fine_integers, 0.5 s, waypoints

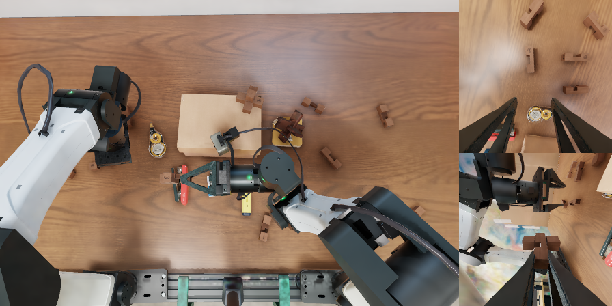R 227 94 163, -1 100 -3, 9 -2 -100, 17. L 311 278 95, 2 30 -95, 98 17 7, 53. Camera 145 4 705, 25 1 -97, 0 -100 -1
22739,9385,16344,-15948,-791,-609,1743,31122,27825,9527,-18726,-22614,-3684,5251

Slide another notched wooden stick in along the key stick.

22794,9513,16211,-15974,-800,-635,0,30966,29437,6803,-17944,-22359,-3174,5224
